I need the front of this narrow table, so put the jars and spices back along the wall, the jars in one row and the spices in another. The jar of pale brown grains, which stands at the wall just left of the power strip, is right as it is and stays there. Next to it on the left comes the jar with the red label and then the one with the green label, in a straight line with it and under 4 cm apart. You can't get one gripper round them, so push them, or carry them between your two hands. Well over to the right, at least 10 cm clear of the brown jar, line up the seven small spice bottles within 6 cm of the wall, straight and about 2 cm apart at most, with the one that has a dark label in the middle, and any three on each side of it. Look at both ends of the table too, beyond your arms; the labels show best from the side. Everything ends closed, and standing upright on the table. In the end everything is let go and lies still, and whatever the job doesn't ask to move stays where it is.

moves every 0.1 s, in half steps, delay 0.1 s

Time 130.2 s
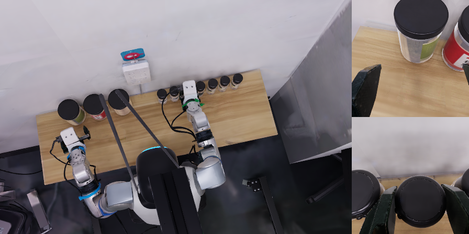C576 R501849370485564576598501518040e522816294 L390835321466557575591499541079e424814250

R496502515
R494502511
R494500508
R495500503
R495500503
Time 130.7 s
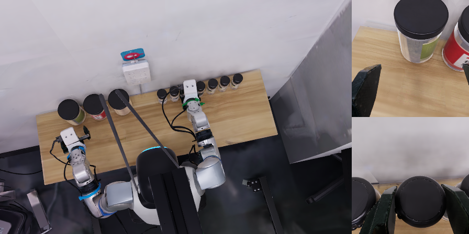C576 R501849371485562577598502518040e522816294 L390835321466557575591499541079e424814250

R495500503
R493500502
R494500501
hold
hold
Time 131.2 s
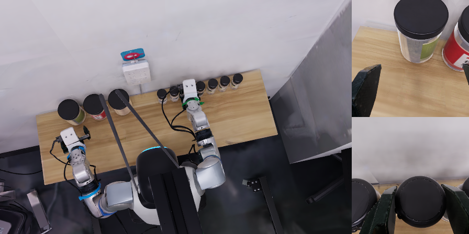C576 R501849371485562577598501518040e521816294 L390835321466557575591499541079e424814250

hold
hold
R500500500500500500514
R500500500500500500506
hold
R500496503
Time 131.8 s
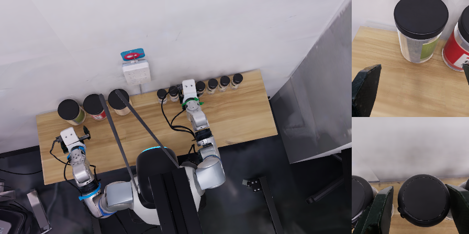C576 R500850371485563576598501519046e521816294 L390835321466557575591499541079e424814250

R500496503
R500496503
R500496503
R502488494
R504478485
R507458462
R512446448
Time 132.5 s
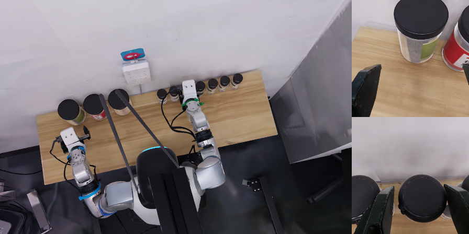C576 R501846369485562577598500519046e522816292 L390835321466557575591499541079e424814250

R514450442499502502529
R509464448499500502529
R508478455499500502517
R507484462
R505488468
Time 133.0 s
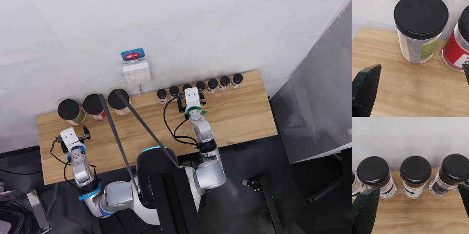C576 R503838358485562577598500519074e524818286 L390835321466557575591499541079e424814250

R504492480
R504496483497500500506
R505500481497500500506
R505500478
R504498480
